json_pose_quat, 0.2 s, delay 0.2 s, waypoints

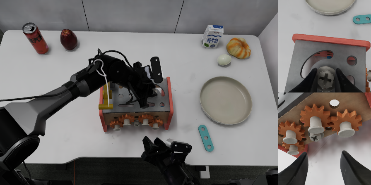R 159 -62 116, 77 42 -48, 6 -80 -60, 39. L 306 -57 193, 12 -55 -83, -98 -18 -3, 20. Camera -2 -5 851, 41 -1 -91, 3 -100 3
{"right": {"position": [0.159, -0.062, 0.116], "rotation": [0.298, -0.854, 0.110, -0.413], "gripper": 0.039}, "left": {"position": [0.306, -0.057, 0.193], "rotation": [0.178, 0.733, -0.614, 0.234], "gripper": 0.020}}

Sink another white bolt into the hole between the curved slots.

{"right": {"rotation": [0.293, -0.852, 0.112, -0.418], "gripper": 0.038}, "left": {"position": [0.306, -0.057, 0.177], "rotation": [0.178, 0.736, -0.616, 0.217], "gripper": 0.000}}
